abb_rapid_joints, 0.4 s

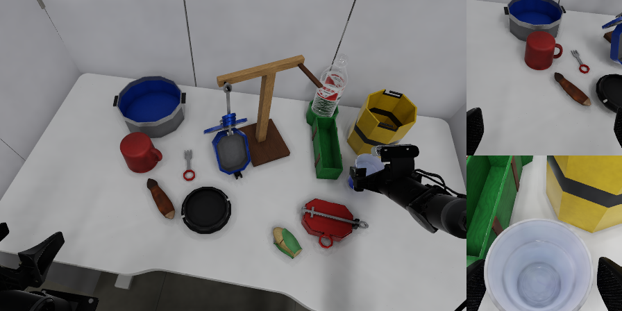R joints -14 107 -45 -56 -20 37, 429 -316 82, 71 18 -68, 24 -97 0, 82. L joints -3 0 -29 -3 65 -6, 101 295 257, 84 -8 -54, -1 -99 14, 100. Camera 20 -46 716, 52 9 -85, 17 -98 0
T_ROB_R: MoveAbsJ [-14.2,107.4,-45.4,-55.8,-19.9,36.6], vmax, fine, tool0;
T_ROB_R: g_MoveTo 82.3;
T_ROB_L: MoveAbsJ [-3.2,-0.1,-29.2,-2.9,65.1,-6.0], vmax, fine, tool0;
T_ROB_L: g_MoveTo 99.8;

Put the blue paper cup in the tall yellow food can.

T_ROB_R: MoveAbsJ [-13.7,108.3,-46.5,-55.8,-20.0,37.4], vmax, fine, tool0;
T_ROB_R: g_MoveTo 73.6;
